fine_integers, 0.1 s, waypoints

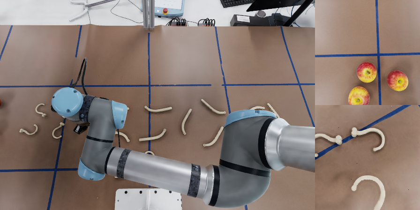R 395 242 69, 8 13 -99, 85 -52 0, 17. L 510 824 269, 5 -1 -100, -4 -100 0, 88. Camera 190 -22 798, 36 -3 -93, -3 -100 2
39485,24181,6915,-26649,-14958,-2044,1717,50952,82444,26947,31341,-613,757,8759

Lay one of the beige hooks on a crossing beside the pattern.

37777,17897,10823,-26474,-15276,-2031,0,50955,82441,26951,31341,-614,759,8760
